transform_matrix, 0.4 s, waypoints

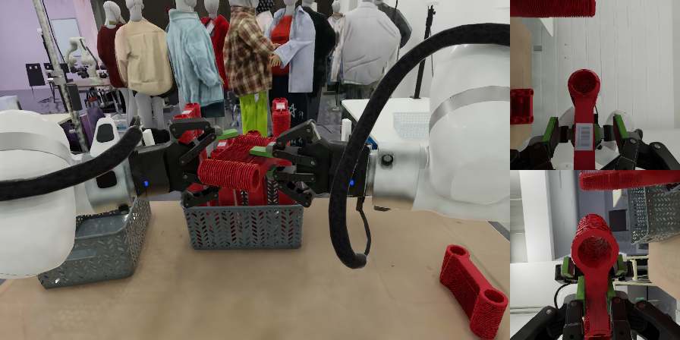R 404 -29 316, 36 93 0, 0 0 -100, 18. L 426 10 317, 40 -92 0, 0 0 100, 63. Camera -40 -44 507, 90 5 -42, 3 -100 -5
right matrix: 0.933 0.003 0.359 0.404 -0.359 0.000 0.933 -0.029 0.003 -1.000 0.001 0.316; gripper: 0.018
left matrix: 0.918 -0.005 0.397 0.426 0.397 0.003 -0.918 0.010 0.003 1.000 0.005 0.317; gripper: 0.063

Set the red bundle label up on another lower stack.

right matrix: 0.933 0.003 0.360 0.404 -0.360 0.000 0.933 -0.029 0.003 -1.000 0.001 0.316; gripper: 0.001
left matrix: 0.917 -0.002 0.399 0.427 0.399 -0.003 -0.917 0.011 0.003 1.000 -0.002 0.315; gripper: 0.058
